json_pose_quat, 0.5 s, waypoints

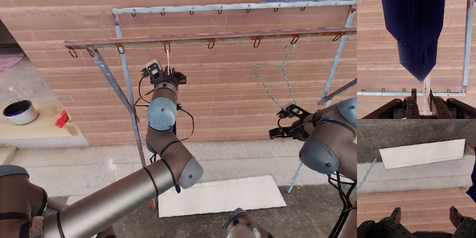R 374 -373 1029, 47 0 -88, 3 100 2, 87. L 569 75 1218, 99 -4 -14, 4 100 0, 22. Camera -44 45 1572, 70 0 -72, -2 -100 -1
{"right": {"position": [0.374, -0.373, 1.029], "rotation": [0.243, 0.018, 0.970, 0.007], "gripper": 0.087}, "left": {"position": [0.569, 0.075, 1.218], "rotation": [0.656, 0.018, 0.755, -0.013], "gripper": 0.022}}

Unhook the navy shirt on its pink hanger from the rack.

{"right": {"gripper": 0.088}, "left": {"position": [0.571, 0.075, 1.217], "gripper": 0.000}}
